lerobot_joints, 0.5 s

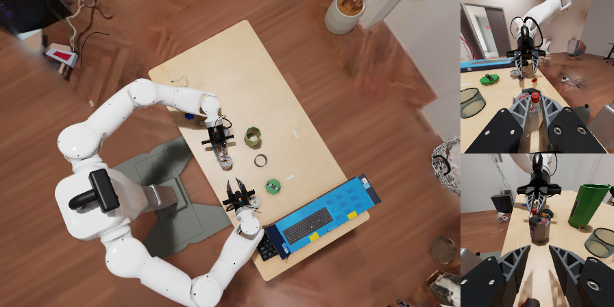R joints -24 -34 -12 -77 56 -15 49, 423 -119 69, 7 86 -51, 100 -9 0, 36. L joints 21 -61 21 -52 -72 -30 -65, 423 0 84, -21 -92 -33, -97 23 0, 13. Camera 388 -162 1407, 6 12 -99, 90 -43 0
{"right_j1.pos": -23.6, "right_j2.pos": -34.1, "right_j3.pos": -11.9, "right_j4.pos": -76.9, "right_j5.pos": 55.9, "right_j6.pos": -15.3, "right_j7.pos": 48.7, "right_grip.pos": 43, "left_j1.pos": 21.0, "left_j2.pos": -61.2, "left_j3.pos": 21.4, "left_j4.pos": -52.5, "left_j5.pos": -72.3, "left_j6.pos": -30.2, "left_j7.pos": -65.2, "left_grip.pos": 16}

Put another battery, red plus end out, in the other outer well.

{"right_j1.pos": -23.6, "right_j2.pos": -34.1, "right_j3.pos": -11.9, "right_j4.pos": -76.9, "right_j5.pos": 55.9, "right_j6.pos": -15.3, "right_j7.pos": 48.7, "right_grip.pos": 42, "left_j1.pos": 21.1, "left_j2.pos": -61.4, "left_j3.pos": 21.4, "left_j4.pos": -52.1, "left_j5.pos": -72.3, "left_j6.pos": -30.3, "left_j7.pos": -65.3, "left_grip.pos": 35}
